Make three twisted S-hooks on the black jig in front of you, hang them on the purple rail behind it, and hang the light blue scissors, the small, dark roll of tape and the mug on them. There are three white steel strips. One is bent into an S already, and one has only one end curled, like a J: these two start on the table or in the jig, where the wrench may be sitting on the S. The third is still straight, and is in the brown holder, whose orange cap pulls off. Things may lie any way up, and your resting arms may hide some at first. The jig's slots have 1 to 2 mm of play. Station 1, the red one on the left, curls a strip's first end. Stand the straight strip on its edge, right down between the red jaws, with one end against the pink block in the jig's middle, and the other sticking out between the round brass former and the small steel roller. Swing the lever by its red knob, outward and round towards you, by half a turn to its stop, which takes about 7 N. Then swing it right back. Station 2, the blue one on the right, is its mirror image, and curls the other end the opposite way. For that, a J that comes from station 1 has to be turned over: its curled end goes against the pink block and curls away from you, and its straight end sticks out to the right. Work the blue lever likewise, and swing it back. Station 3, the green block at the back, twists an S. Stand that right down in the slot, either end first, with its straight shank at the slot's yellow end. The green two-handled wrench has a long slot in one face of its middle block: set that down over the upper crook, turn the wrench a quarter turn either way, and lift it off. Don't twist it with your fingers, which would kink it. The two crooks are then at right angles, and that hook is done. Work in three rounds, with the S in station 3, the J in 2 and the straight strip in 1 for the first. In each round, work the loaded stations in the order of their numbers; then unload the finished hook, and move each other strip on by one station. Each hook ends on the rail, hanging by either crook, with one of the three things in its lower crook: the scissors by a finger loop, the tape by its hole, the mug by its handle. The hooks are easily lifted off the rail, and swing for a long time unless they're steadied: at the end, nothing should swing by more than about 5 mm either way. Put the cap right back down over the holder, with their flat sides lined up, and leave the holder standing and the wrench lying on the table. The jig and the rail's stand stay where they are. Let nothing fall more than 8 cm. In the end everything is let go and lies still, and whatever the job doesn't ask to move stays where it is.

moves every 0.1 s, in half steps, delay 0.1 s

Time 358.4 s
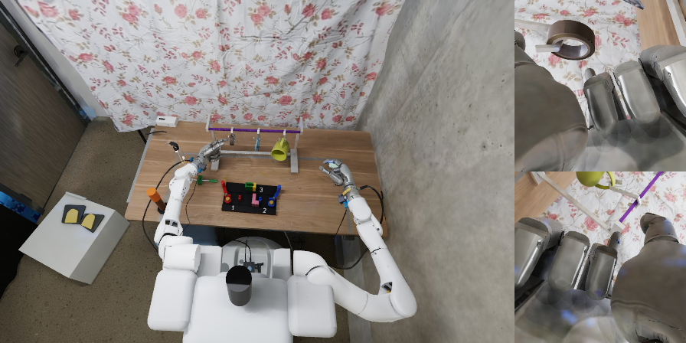C558 R577765422416529546446470421029e613744275 L456797475596476511509566574077e407781344

L505482440
L505476427
L502490450
L505490450
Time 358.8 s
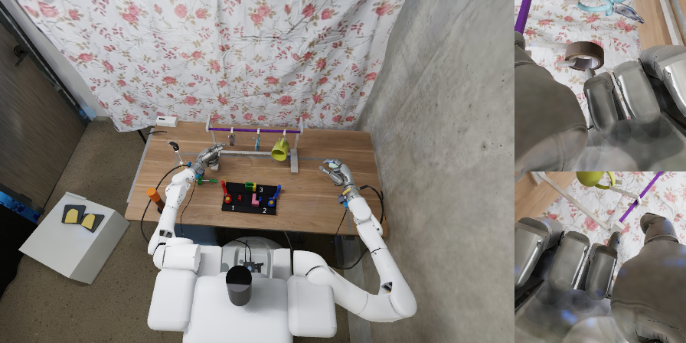C558 R577765422416529546446470421029e613744275 L456793465596476511509566574077e401784332

L506480441
L509474428
L506488451
L506490454
